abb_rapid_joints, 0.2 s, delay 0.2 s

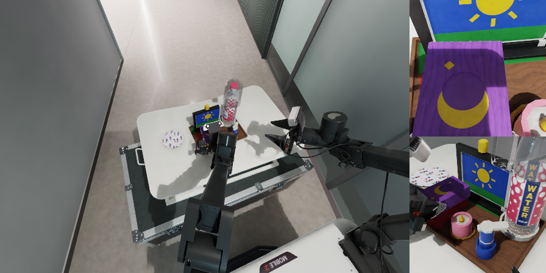R joints 7 85 45 21 -31 -11, 417 -160 179, 73 62 -30, 65 -76 0, 60. L joints -35 126 87 3 -25 -17, 527 30 65, 83 -7 -55, -8 -100 1, 53. Camera 142 209 709, 52 -20 -83, -37 -93 0
T_ROB_R: MoveAbsJ [6.9,84.7,44.9,21.1,-31.3,-11.1], vmax, fine, tool0;
T_ROB_R: g_MoveTo 59.8;
T_ROB_L: MoveAbsJ [-34.7,126.2,87.4,3.4,-25.1,-16.8], vmax, fine, tool0;
T_ROB_L: g_MoveTo 53.0;

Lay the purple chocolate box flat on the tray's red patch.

T_ROB_R: g_MoveTo 61.2;
T_ROB_L: MoveAbsJ [-34.9,129.3,88.9,4.2,-30.3,-19.8], vmax, fine, tool0;
T_ROB_L: g_MoveTo 13.3;
